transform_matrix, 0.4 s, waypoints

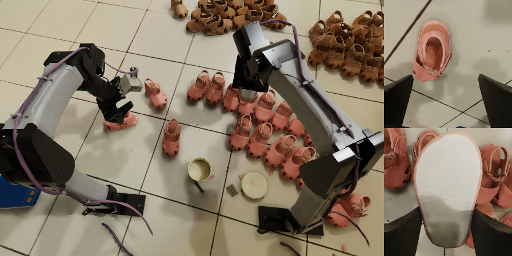R 422 -135 169, 49 -12 -86, -15 -99 6, 58. L 316 327 123, 3 -24 -97, -84 -54 11, 86. Camera 58 3 722, 34 7 -94, 9 -100 -4
right matrix: 0.857 -0.148 0.494 0.422 -0.099 -0.987 -0.123 -0.135 0.506 0.057 -0.861 0.169; gripper: 0.058
left matrix: 0.547 -0.836 0.029 0.316 -0.809 -0.537 -0.240 0.327 0.216 0.108 -0.970 0.123; gripper: 0.086

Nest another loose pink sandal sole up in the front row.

right matrix: 0.850 -0.279 0.447 0.430 -0.247 -0.960 -0.131 -0.130 0.466 0.001 -0.885 0.148; gripper: 0.017
left matrix: 0.315 -0.948 0.033 0.316 -0.940 -0.317 -0.128 0.347 0.132 0.010 -0.991 0.109; gripper: 0.087
